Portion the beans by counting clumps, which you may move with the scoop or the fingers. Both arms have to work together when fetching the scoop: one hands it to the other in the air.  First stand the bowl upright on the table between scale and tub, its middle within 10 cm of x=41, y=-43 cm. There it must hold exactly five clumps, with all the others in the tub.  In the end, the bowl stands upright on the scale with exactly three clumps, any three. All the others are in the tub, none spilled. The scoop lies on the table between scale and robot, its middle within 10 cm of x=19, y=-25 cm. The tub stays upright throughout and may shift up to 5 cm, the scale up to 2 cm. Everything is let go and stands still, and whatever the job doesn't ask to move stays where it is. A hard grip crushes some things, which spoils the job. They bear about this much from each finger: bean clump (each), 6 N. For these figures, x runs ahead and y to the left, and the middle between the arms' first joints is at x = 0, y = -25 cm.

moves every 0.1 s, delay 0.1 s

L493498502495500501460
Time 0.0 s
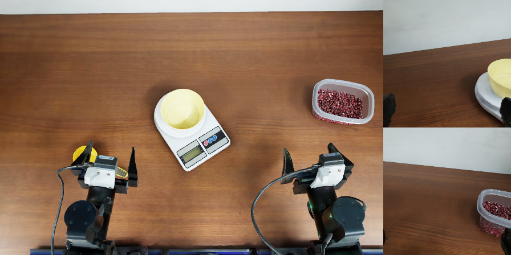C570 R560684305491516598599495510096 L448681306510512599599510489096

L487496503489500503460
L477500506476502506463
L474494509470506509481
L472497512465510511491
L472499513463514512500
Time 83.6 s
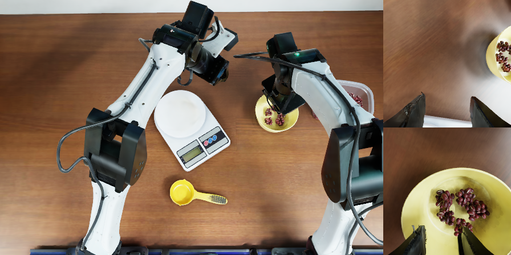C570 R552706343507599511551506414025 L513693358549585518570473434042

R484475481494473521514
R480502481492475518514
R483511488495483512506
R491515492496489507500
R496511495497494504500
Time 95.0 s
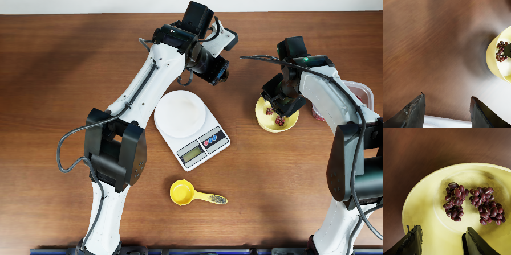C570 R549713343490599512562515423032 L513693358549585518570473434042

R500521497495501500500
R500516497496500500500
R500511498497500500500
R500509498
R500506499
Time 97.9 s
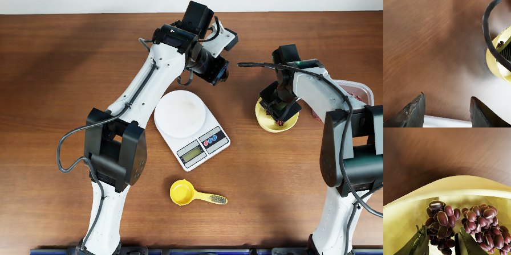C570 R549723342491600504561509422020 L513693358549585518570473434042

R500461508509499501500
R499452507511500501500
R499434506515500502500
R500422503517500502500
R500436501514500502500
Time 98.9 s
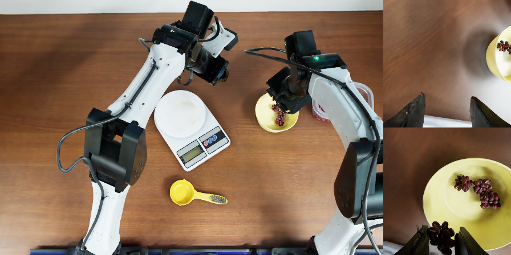C570 R549702344489597521561523424020 L513693358549585518570473434042

R500486498
R500486499
R500489500
R500494500
hold
hold
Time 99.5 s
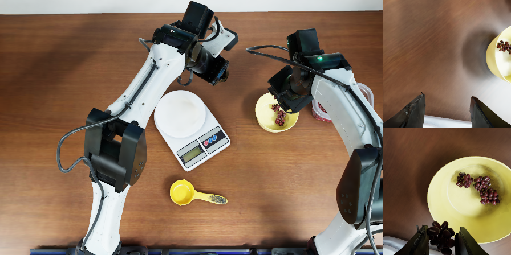C570 R549698344489597523561525425020 L513693358549585518570473434042

hold
R511501506498501499500
R521503511497502499500
R539504512494501498500
R551512505488498497500
R563516499484496497500 L510493494501501499500
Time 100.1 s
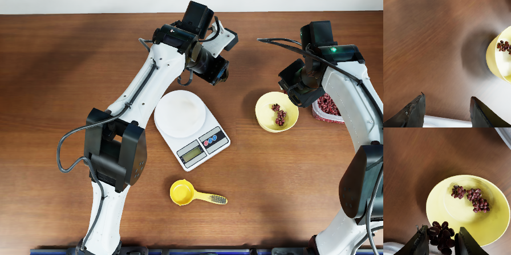C570 R558695345491598520559522422020 L513693358549585518570473434042

R569515500484494497500 L521486488502502499500
R572516500484493497500 L536494480500502500500
R573518500485492497500 L549502472499501501500
R556527502488490497500 L555504474
R541534503491490497500 L555507479
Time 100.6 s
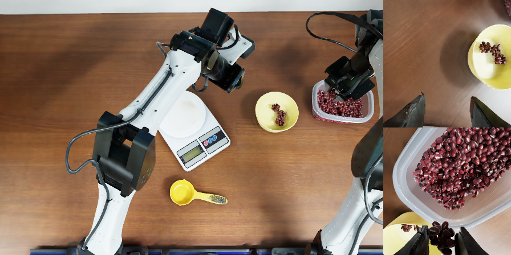C570 R587697344495600499560502420020 L525693351550585515567473431042

R519546497492491498500 L535514487498495502500
R505554490492493500500 L518519495497493503500
R500549488493496501500 L506518501498493503500
R499541487492498502500 L501515506500495502500
R500529492494499501500 L499514505500496501500
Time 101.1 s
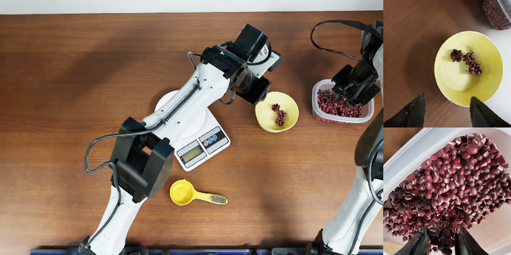C570 R594708343498600494566497425020 L537695345549586515569473432042

R500524493495500501500 L498515502499497502500
R499523493495500502500 L497515500498498503500
R499522492494500502500 L497512501498498502500
R499521493495500502500 L497512501498498502500
R499521493495500502500 L498512500498499502500
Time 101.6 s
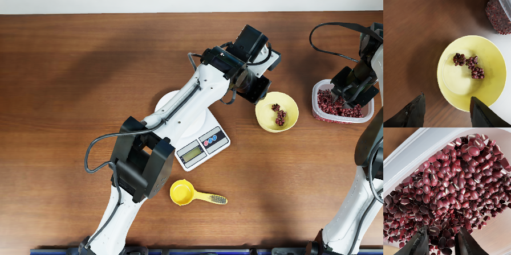C570 R594710343498600493566496425020 L538696346549586517570473433042

R499518493495500502500 L498511500
R499511496497500501500 L498509500
R500504499 L499505500
hold
hold
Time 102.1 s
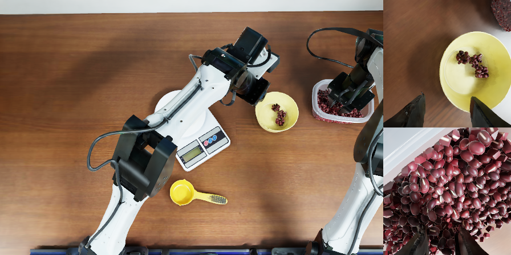C570 R594715342497599489566494426020 L537699346547587516570473434042

hold
hold
R500500500500500500506 L509498506502500499500
R500501500500500500506 L517496513504500497500
R500488502503500499500 L526507519504500497500
R501475503506500498500 L533516519504501497500
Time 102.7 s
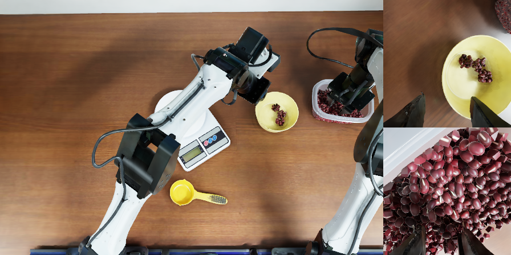C570 R594715342497599489566494426025 L539701349547587516571474435042

R501467503508500498500 L524533508501501499500
R501460503509500498500 L513545497499501501500
R501447504512500497500 L504534494
R500440503514500496500 L500525494
R499451501511500497500 L502512497
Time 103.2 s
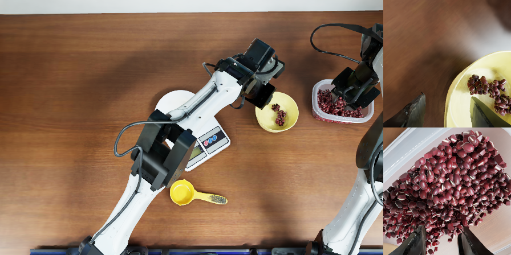C570 R594707343499600496566498425025 L545716351547586516571474434042

R499466498507500498500 L503505497
R498482497 L503501498
R498489497 L503501497
R499488497 L503500498
R498488498 L503500497
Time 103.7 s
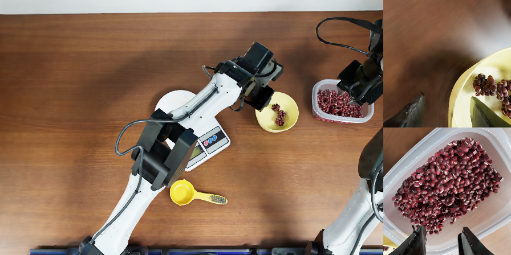C570 R594699343501600502566501425025 L545718351547587516571474434042

R499489499 L503500498
R499490500 L502500498
R499493500
R499497500
hold
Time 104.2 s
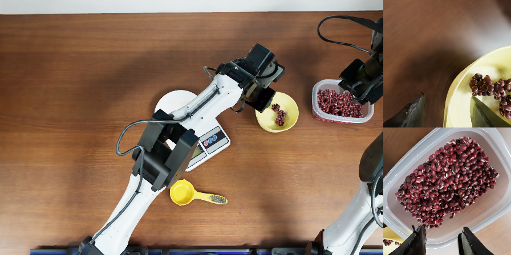C570 R594696342501600504566502425025 L545718350547587516570474434042

hold
hold
L500499501500500500460
L500499501500500500460
L500499501500500500482
L500499501500500500495
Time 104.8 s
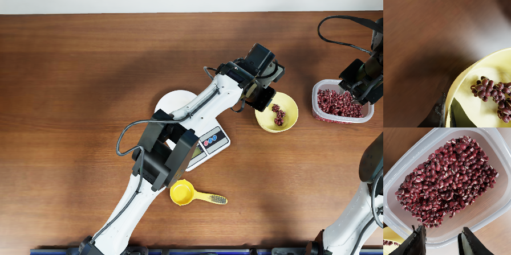C570 R594696342501600504566502425025 L545718350547587516570474434006

L500499501500500500495
L500499501500500500495
L501481502502500498495
L502464503505500496495
L504448507507500494495
L507432509509500493495
L501415514509498492495
L494403517510497491495
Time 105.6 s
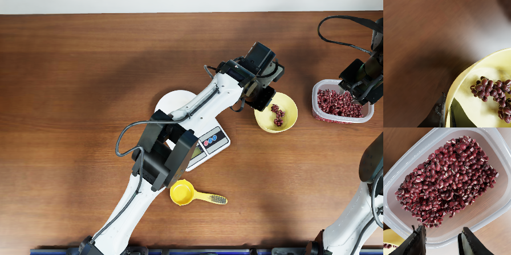C570 R594696342501600504566502425025 L545716350546588515571474434006

L472422510508494493495
L452446504505491495495
L432468499502488497495
L425482499501487498495
L424485497502486498495
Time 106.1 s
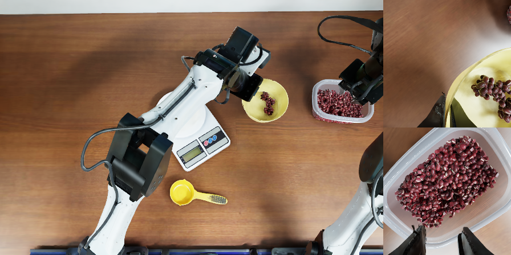C570 R594696342501600504566502425025 L530701350546586522576474440006

L426482496503487497495
L428478496504487497495
L429478496504487497495
L430480496505488497495
L430483495505489497495
